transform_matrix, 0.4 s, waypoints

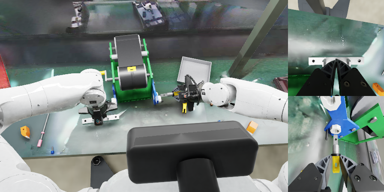R 473 -125 85, 44 55 -71, 82 8 57, 16. L 375 217 72, 3 7 -100, -13 99 7, 6. Camera 11 48 872, 50 -3 -87, -5 -100 0
right matrix: -0.370 0.816 0.444 0.473 0.833 0.080 0.547 -0.125 0.411 0.573 -0.710 0.085; gripper: 0.016
left matrix: -0.991 -0.128 0.027 0.375 -0.125 0.989 0.075 0.217 -0.037 0.071 -0.997 0.072; gripper: 0.006

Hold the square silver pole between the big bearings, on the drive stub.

right gripper: 0.000
left matrix: -0.939 -0.104 0.327 0.399 -0.082 0.993 0.080 0.101 -0.333 0.048 -0.942 0.092; gripper: 0.000
